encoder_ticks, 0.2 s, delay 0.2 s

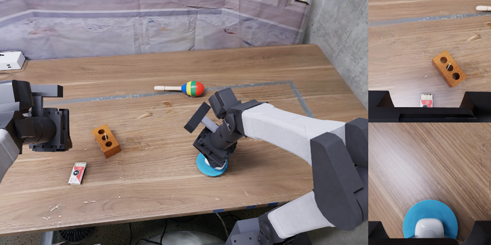R joints 16 80 45 -37 -13 -31, 239 -162 38, 24 31 -92, 76 -65 -2, 41. L joints 3 67 55 -40 9 10, 286 250 141, 61 -12 -78, -17 -98 1, 32. Camera -128 2 699, 62 -11 -78, -16 -99 1
2230,2953,2565,1631,1896,1694,41,2087,2814,2675,1594,2149,2167,32

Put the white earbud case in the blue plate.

2243,2981,2548,1692,1899,1708,36,2087,2814,2675,1594,2149,2167,32
